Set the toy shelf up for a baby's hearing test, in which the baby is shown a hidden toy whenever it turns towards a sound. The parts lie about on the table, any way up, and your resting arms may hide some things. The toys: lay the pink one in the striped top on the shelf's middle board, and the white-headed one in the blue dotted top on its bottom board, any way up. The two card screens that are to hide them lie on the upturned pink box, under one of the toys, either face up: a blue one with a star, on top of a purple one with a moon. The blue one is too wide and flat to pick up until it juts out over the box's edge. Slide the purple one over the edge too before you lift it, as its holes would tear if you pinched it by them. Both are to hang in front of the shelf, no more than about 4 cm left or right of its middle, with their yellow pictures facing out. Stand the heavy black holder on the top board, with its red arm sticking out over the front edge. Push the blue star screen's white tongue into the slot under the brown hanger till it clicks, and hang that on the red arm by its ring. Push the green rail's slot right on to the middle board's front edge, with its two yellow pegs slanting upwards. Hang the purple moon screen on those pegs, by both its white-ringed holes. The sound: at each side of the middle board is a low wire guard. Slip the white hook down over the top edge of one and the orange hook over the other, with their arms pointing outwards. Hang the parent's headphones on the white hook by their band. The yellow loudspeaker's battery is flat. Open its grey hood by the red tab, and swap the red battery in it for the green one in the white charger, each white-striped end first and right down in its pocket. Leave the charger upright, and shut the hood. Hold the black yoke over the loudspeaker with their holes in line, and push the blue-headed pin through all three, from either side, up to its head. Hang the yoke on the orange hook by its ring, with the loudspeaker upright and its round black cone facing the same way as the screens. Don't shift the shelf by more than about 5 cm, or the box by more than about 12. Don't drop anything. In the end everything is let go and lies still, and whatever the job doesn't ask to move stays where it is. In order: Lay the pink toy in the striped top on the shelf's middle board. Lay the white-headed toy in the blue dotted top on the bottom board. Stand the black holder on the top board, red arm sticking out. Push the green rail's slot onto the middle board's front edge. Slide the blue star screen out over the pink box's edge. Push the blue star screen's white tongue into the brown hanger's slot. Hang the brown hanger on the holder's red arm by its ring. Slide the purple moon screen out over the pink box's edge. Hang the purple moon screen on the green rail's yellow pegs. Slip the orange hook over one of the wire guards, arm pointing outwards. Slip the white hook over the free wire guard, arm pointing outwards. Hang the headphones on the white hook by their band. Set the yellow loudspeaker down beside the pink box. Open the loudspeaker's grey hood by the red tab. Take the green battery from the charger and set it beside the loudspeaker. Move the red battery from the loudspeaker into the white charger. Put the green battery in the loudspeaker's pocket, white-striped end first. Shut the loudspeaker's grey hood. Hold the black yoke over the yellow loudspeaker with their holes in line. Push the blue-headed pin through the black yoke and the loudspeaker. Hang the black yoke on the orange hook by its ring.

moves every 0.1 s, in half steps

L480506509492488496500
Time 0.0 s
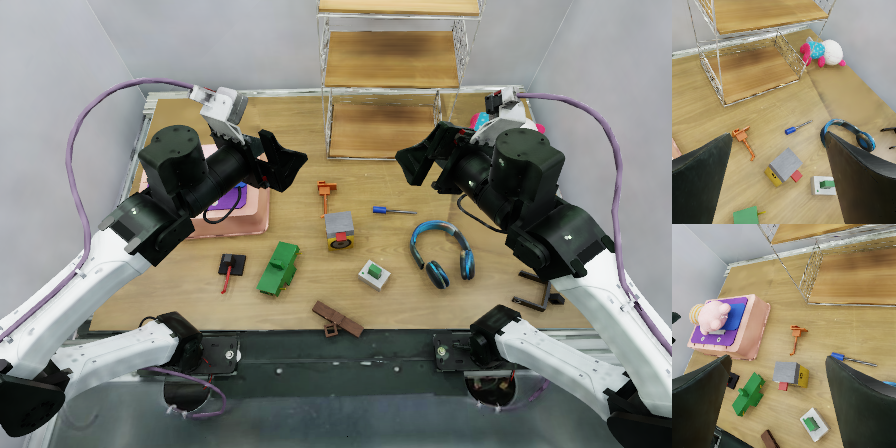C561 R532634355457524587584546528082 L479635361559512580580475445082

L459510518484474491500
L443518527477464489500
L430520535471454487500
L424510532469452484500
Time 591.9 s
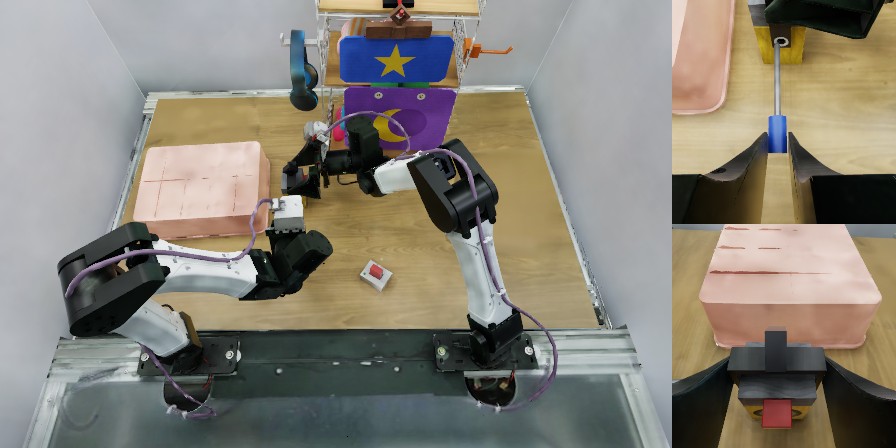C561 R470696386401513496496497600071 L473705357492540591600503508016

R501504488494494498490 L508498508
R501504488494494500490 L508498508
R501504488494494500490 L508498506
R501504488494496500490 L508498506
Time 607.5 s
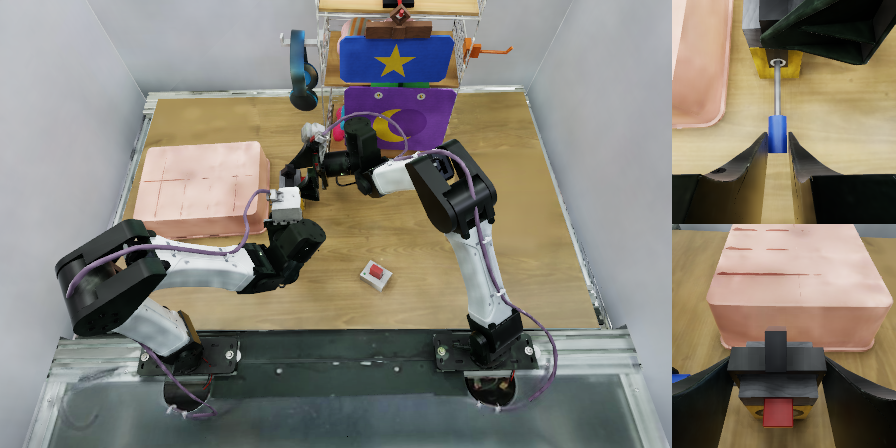C561 R469697384401513494493498600071 L473705362494541591600502506016

L498498538
L499496528
L499494528504500498490
L499494526
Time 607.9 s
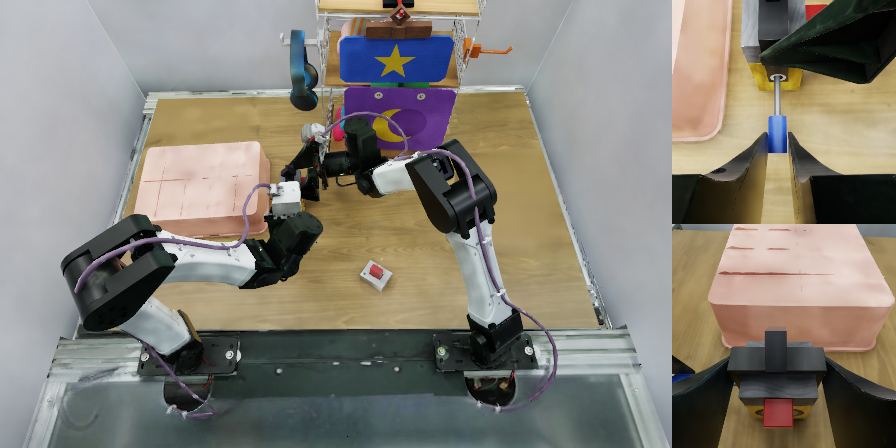C561 R469697384401513493493499600071 L472706365494541591600502506016

L499494528
L499494528
L499494528504498500490
L499496528
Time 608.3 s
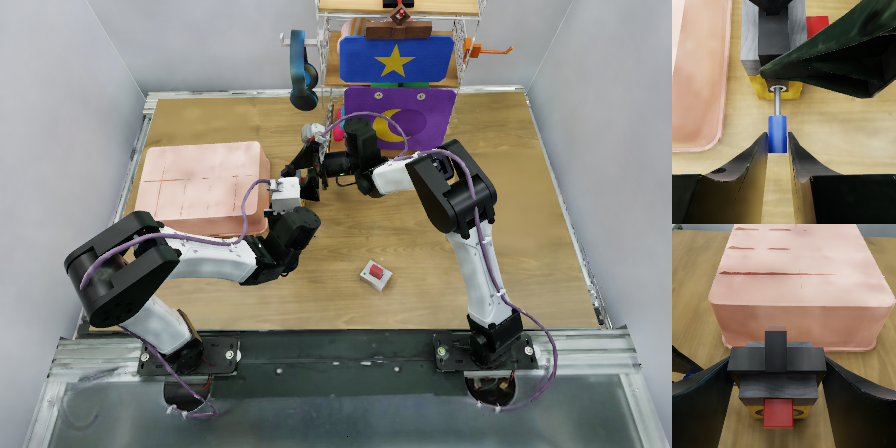C561 R469697384401513493493499600071 L472706368494540591600502506016

L499494526
L499496518
L497496512
L498496510
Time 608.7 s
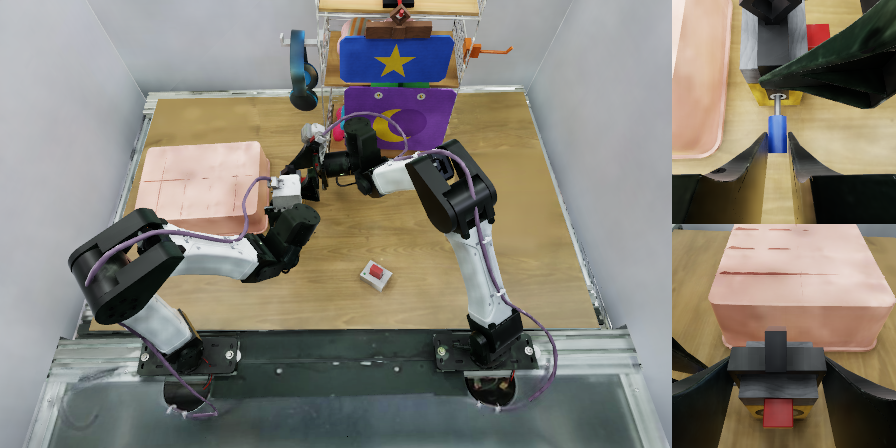C561 R469697384401513493493499600071 L472706370494540592600502506016

L498494510
L498496510
L500496510
L500496508
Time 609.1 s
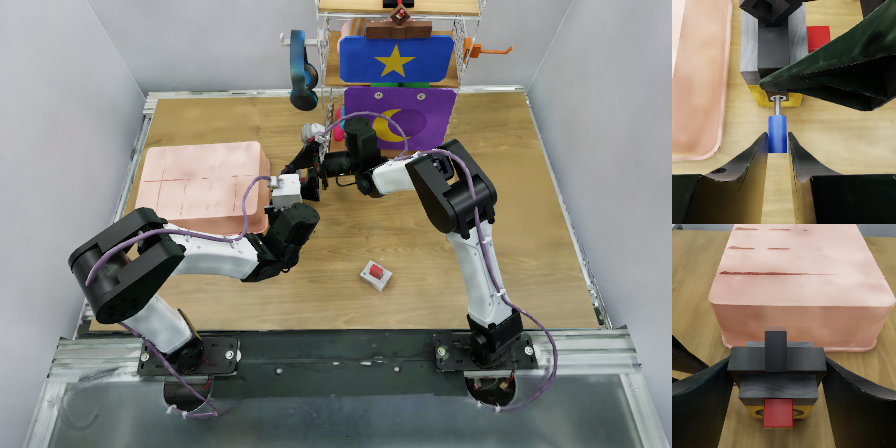C561 R469697384401513493493499600071 L472706370494540592600502506016

L500496506
L500496504
L500496502
L500496502
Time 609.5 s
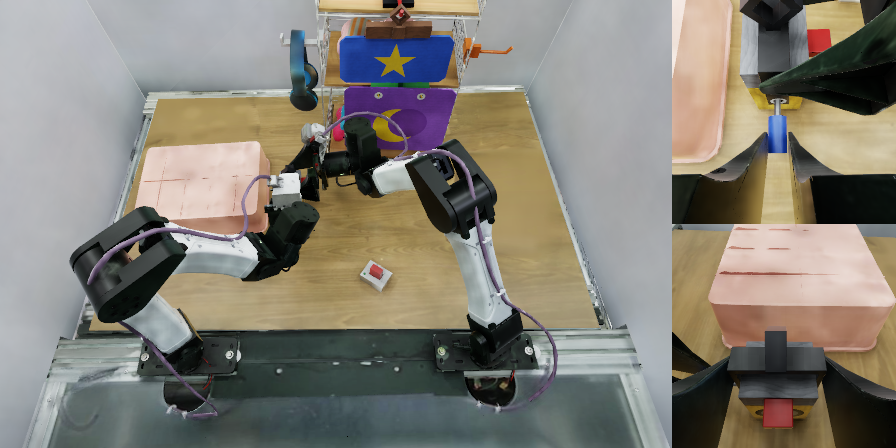C561 R469697384401513493493499600071 L472706371494540592600501506016

L500496500
L500496500
L500496500
L500496500
L500496500
L498496500
L498496500
hold
L498496504
L498496510
L499496514
L497496518504500500490
L499496522
L499496522
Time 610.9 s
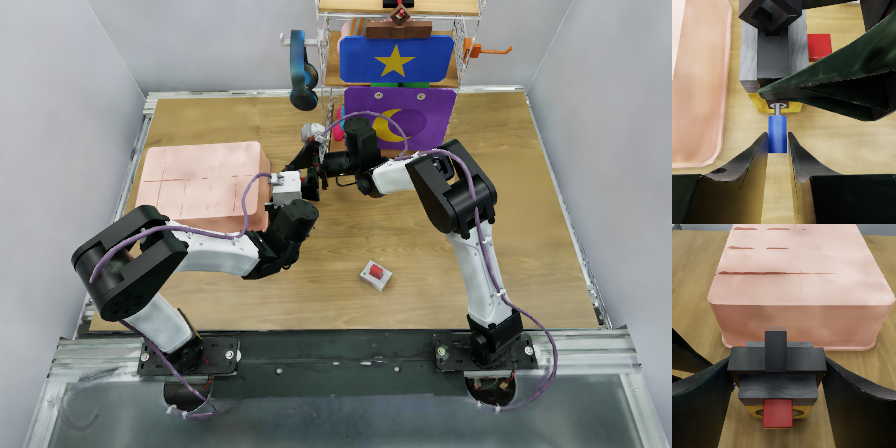C561 R469697384401513494494499600071 L472706372494539592600502505016

L499496524
L499496526
L499496522
R500502496 L499496520
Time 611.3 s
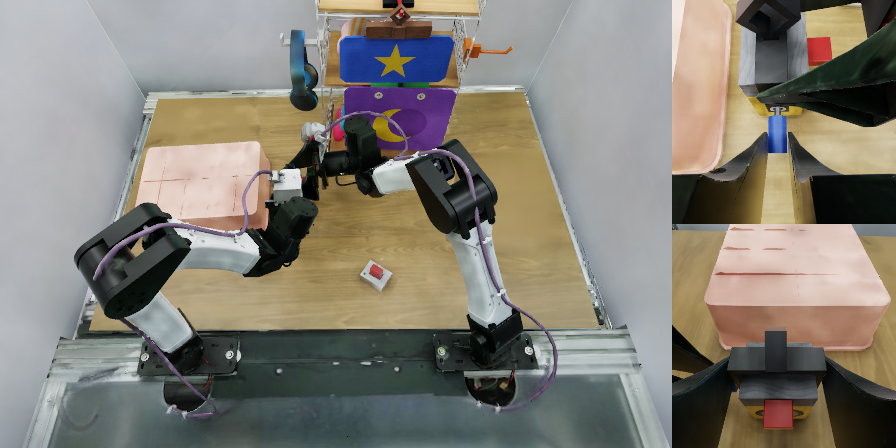C561 R469697385401513495495499600071 L472706374494539592600503505016

R500502496 L499496516502496496490
R500502494 L499496516502496496490
R500502494 L499496514504496496490
R500502496 L498496510
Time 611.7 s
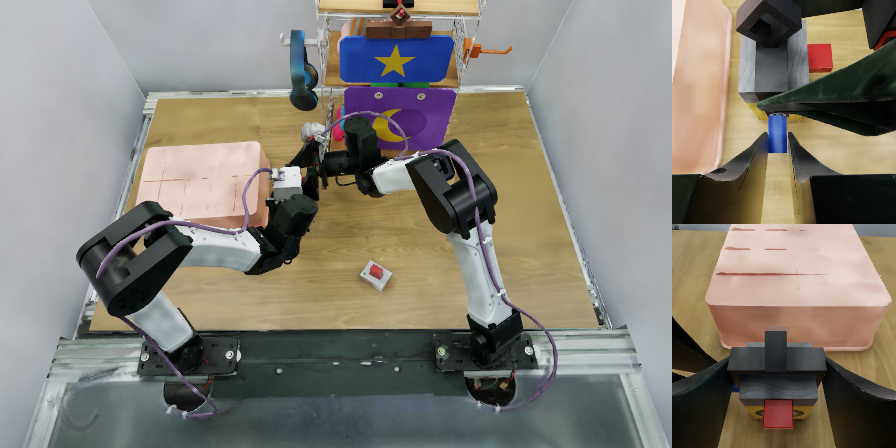C561 R469696385401513494494499600071 L472706375494539592600503506016

R500502496 L498496506
L498496506
L498496506
L498496504
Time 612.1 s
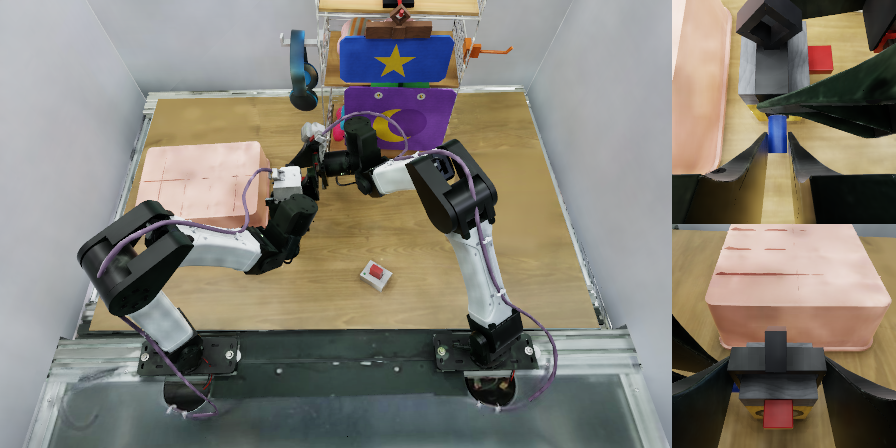C561 R469696385401513494494498600071 L472706375494539592600502506016

L498496504
R500502496 L498496502
R500502496 L498496502
R498502496 L498496502
R498502496 L498496502
R500502496
R500502496
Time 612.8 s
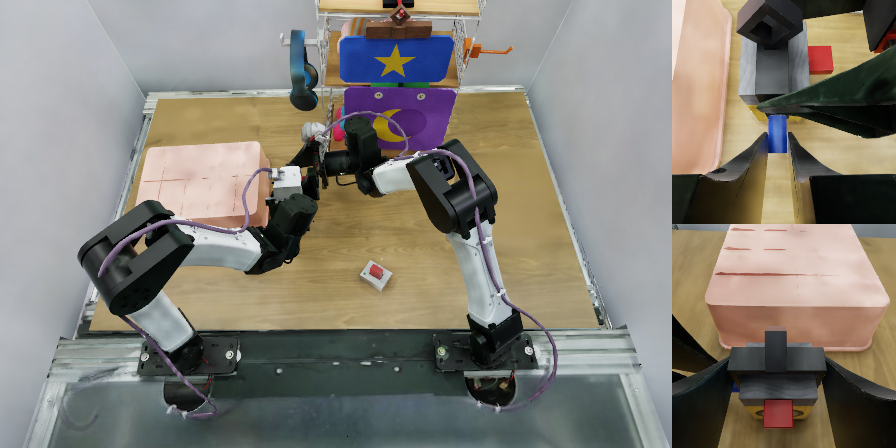C561 R469696385401513495494498600071 L472706375494539592600502506016

R498502496 L498498502500500498514
R498502496 L498498500500500498514
R498504496 L498498500500500498513
R498500508 L509508488496506502500
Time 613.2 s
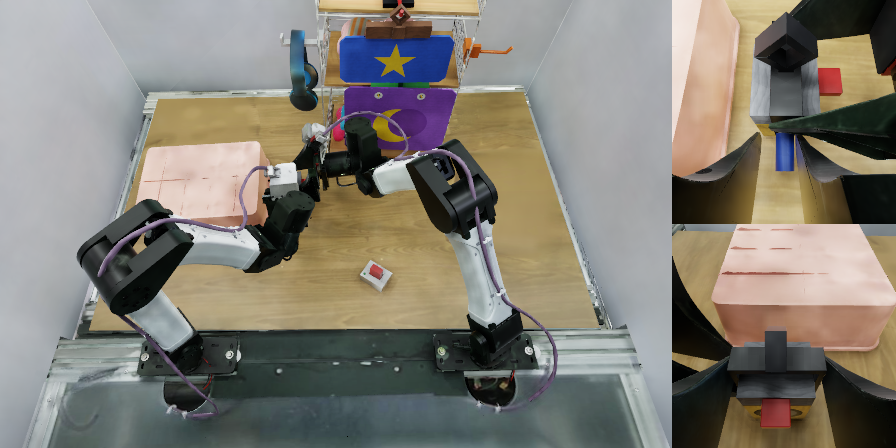C561 R469697384401513492492500600071 L471704377491536593600500509029

R498500506 L511508487496506502500
R498500506 L509508488496506504500
R498500506 L509508488496506502500
R498500506 L509508488496506502500
R498500506 L506508490496504502500
R498500506 L504508492496504502500
R498498508 L504506492
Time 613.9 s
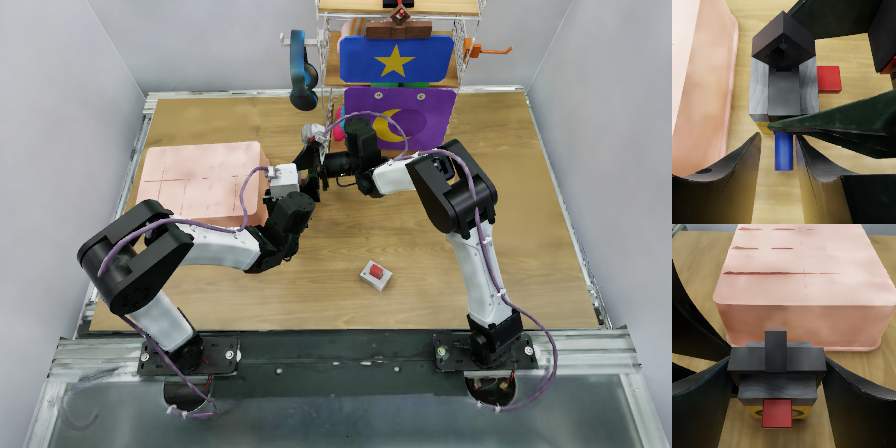C561 R469697383401513492492501600071 L471705377492537593600501509029

R498498508 L502506494
R500500508 L502506494
R500498510 L500506494
R500500510 L500506496
R500498510 L502504496
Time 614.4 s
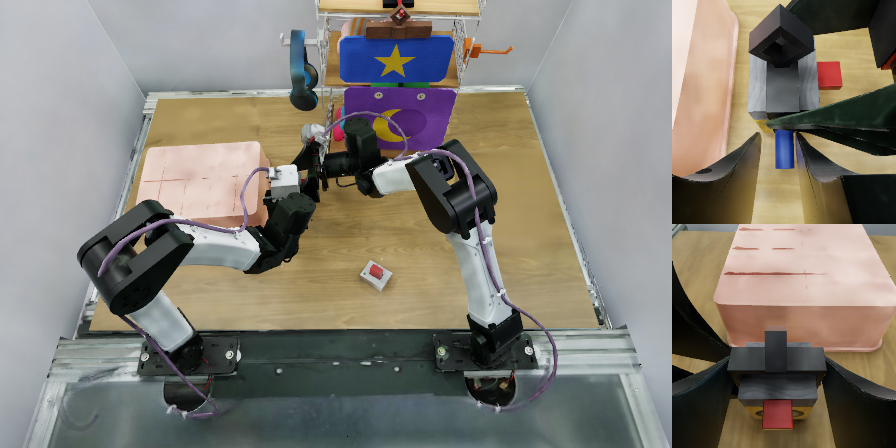C561 R469697383401513492492501600071 L471705376492538592600502508029

R500498510
R500498508
R500498508
R500498508
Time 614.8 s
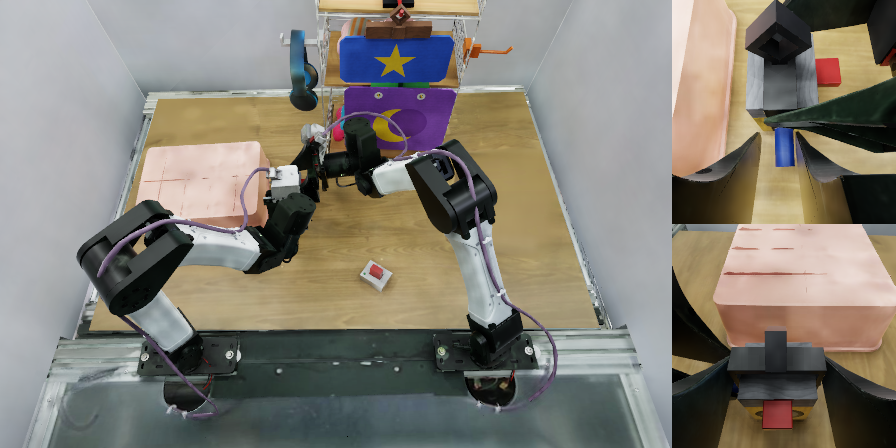C561 R469697383401513492492501600071 L471705376493538592600502507029

R500498508
R500498508
R500498506 L501494480
R500498506 L500488458
R502498506 L503478432
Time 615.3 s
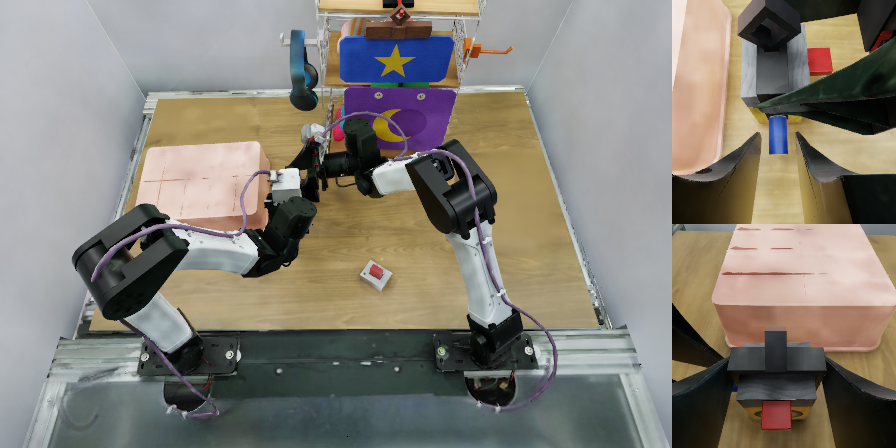C561 R469697383401513492492500600071 L473704372496539592600501504029

R500498504 L498470420
L491474431500492502500
L480490459500488506500
L471506483498486508500
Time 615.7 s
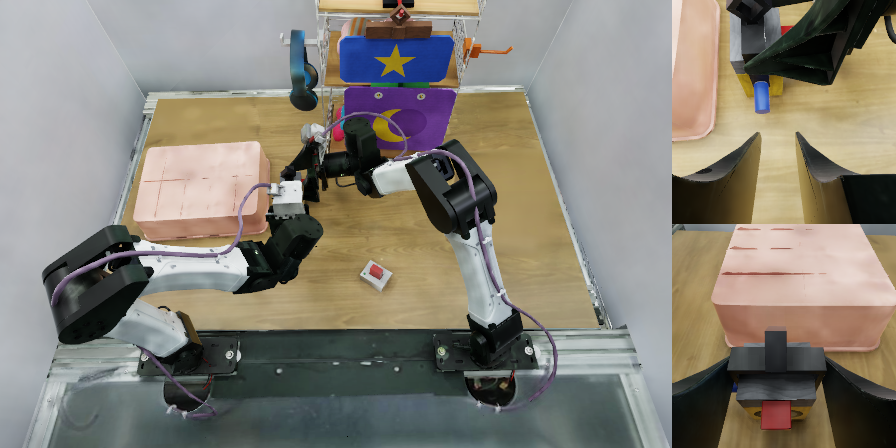C561 R469697383401513492492500600071 L476699362500538593600498501029

R500488502 L470514499500486510500
R500478502 L476512501500488508500
R502456502 L482508503502490506500
R502434502 L482508503502492506500
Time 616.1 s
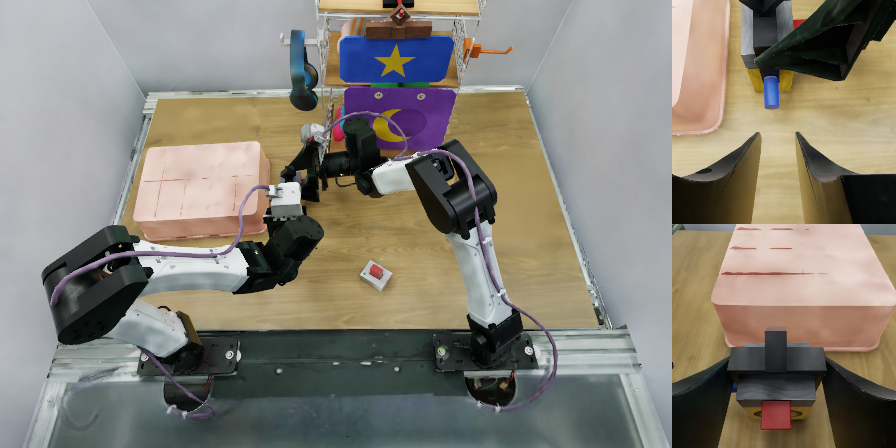C561 R468697384401513493493501600071 L474700361497538592600500504029

R514412499502506500490 L486506503502492504500
R528390495504512500490 L490506504500496504500
R551380486508522500490 L494508502
R567382475512526501490 L496504502
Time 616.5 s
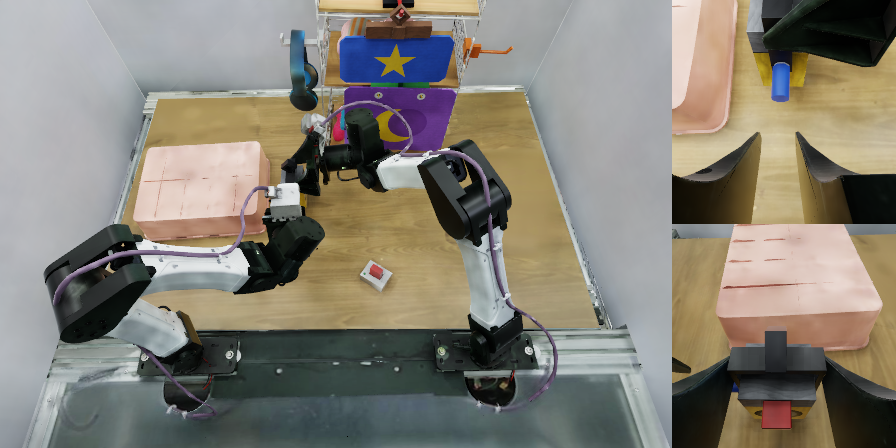C561 R471688383401516499499502600071 L473700362494538592600501506029

R581398472512532499490 L498502502
R589410480512534499490
R569436491510526500490
R570440493510526500490
